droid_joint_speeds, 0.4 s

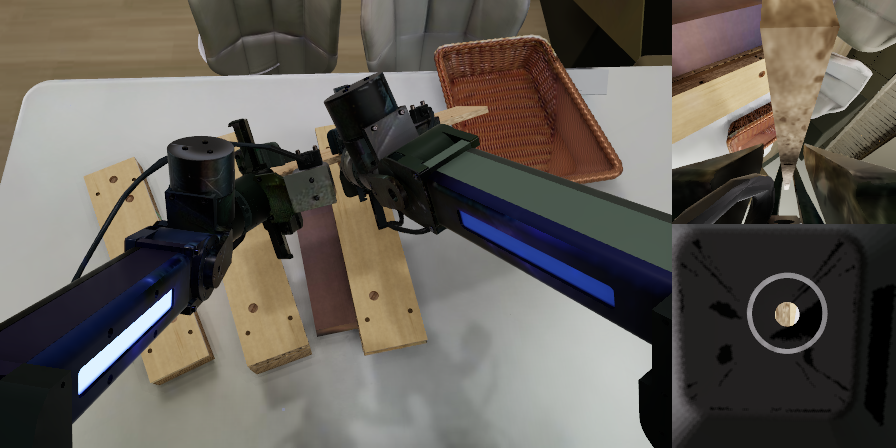R joints 20 120 83 -15 8 101, 500 -69 241, 61 11 -78, 77 11 62, 8. L joints -24 123 72 16 23 66, 489 -6 238, 55 -63 -55, 76 10 64, 33. Camera 173 13 800, 38 -8 -92, -21 -98 0

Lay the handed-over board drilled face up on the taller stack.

[0.00, 0.00, 0.00, -0.01, 0.00, -0.01, 1.00, 0.00, 0.00, 0.00, 0.01, -0.01, -0.02, 1.00]
